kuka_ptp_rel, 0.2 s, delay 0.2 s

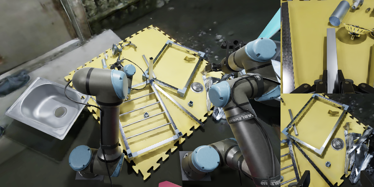R joints -73 -53 -111 -79 83 16, 369 -366 435, 48 0 -88, -1 -100 0, 87. L joints -98 -126 -110 -9 120 -46, 650 218 28, 45 45 -77, 71 -71 -1, 20. Camera -161 -1 1072, 53 2 -85, 1 -100 -1

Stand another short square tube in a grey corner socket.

R: GRIP(87.6)
L: PTP_REL {A1 1.68, A2 6.01, A3 2.22, A4 -10.22, A5 -4.69, A6 -3.55}
L: GRIP(0.5)
